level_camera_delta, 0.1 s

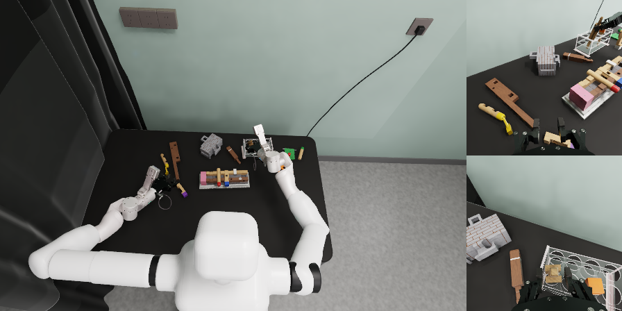R 127 1181 814, -32 56 76, 92 0 39, 32. L -265 1165 600, 48 42 77, 85 0 -53, 28. Camera 1309, 2 85 53, 100 -3 0

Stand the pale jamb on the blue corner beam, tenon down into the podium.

R497504506500500500501 L500500500500500500501
